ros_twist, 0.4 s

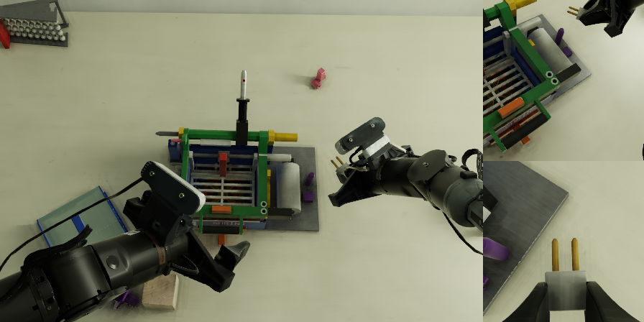R 346 -215 58, 40 30 -86, 57 -82 -3, 23. L 192 19 226, 46 -56 -69, -62 -76 20, 99. Camera 3 2 849, 42 -3 -91, 0 -100 4

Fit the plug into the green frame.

right_twist: {linear: {x: 0.000, y: 0.002, z: 0.002}, angular: {x: 0.01, y: 0.00, z: -0.01}}
right_gripper: {position: 0.000}
left_twist: {linear: {x: 0.000, y: 0.000, z: 0.000}, angular: {x: 0.00, y: 0.00, z: 0.00}}
left_gripper: {position: 0.099}
